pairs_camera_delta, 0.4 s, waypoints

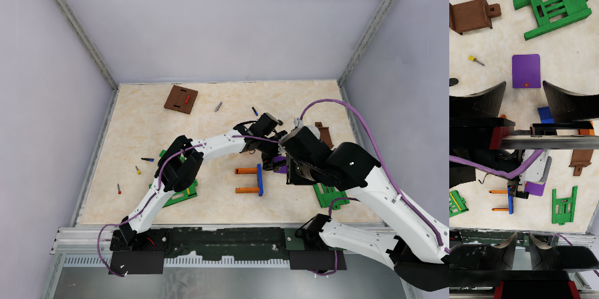R 203 78 675, -3 0 100, 100 0 3, 26. L 219 38 910, 79 38 48, -15 88 -44, 87. Camera 862, -3 -48 -88

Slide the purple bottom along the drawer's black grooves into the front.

R: position x=+0 y=+0 z=+0 rotation rx=+0.0 ry=+0.0 rz=+0.1 grip=+1 | L: position x=-7 y=+13 z=+18 rotation rx=-1.5 ry=-1.1 rz=+0.7 grip=+1
